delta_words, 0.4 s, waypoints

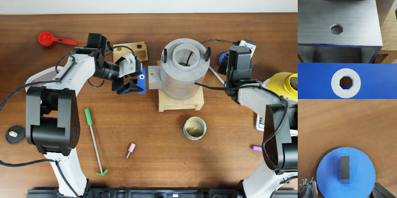R 304 805 447, 26 62 74, 94 2 -35, 37. L -41 784 356, 80 59 0, 5 -7 -100, 68. Camera 898, -1 94 35, 100 1 0

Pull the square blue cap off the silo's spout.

R right 0 open 1 L left 7 up 5 away 4 tipaway 1 tipright 1 close 41
